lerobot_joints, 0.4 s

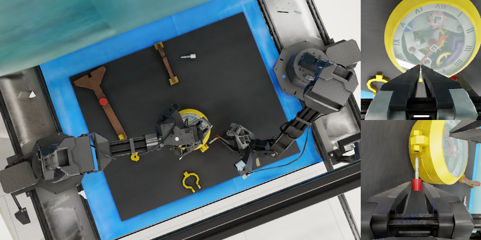R joints 43 19 40 -78 54 76, -118 -102 48, 46 66 -59, 65 20 73, 13. L joints -11 27 -6 -1 68 -125, -88 0 84, -2 -1 -100, 42 -91 0, 0. Camera -108 43 1361, 7 -2 -100, -35 -94 0
{"right_j1.pos": 43.4, "right_j2.pos": 19.2, "right_j3.pos": 39.6, "right_j4.pos": -78.1, "right_j5.pos": 53.6, "right_j6.pos": 75.8, "right_grip.pos": 23, "left_j1.pos": -10.5, "left_j2.pos": 27.4, "left_j3.pos": -6.2, "left_j4.pos": -0.8, "left_j5.pos": 67.6, "left_j6.pos": -124.8, "left_grip.pos": 0}

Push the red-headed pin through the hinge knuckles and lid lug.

{"right_j1.pos": 42.6, "right_j2.pos": 19.6, "right_j3.pos": 37.5, "right_j4.pos": -77.4, "right_j5.pos": 52.9, "right_j6.pos": 73.9, "right_grip.pos": 0, "left_j1.pos": -10.5, "left_j2.pos": 28.5, "left_j3.pos": -5.5, "left_j4.pos": -0.1, "left_j5.pos": 66.5, "left_j6.pos": -124.0, "left_grip.pos": 0}
